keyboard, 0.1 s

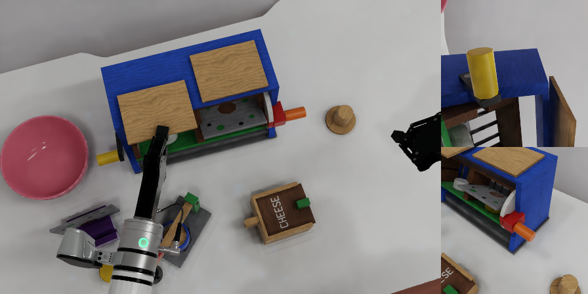R 269 774 252, -57 74 36, 54 0 84, 0. L -87 765 256, 16 5 99, 1 -100 5, 5. Camera 947, 0 96 29, 100 0 0

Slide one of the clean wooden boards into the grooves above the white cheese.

L> d4 r5 s22 k5 l1 x5
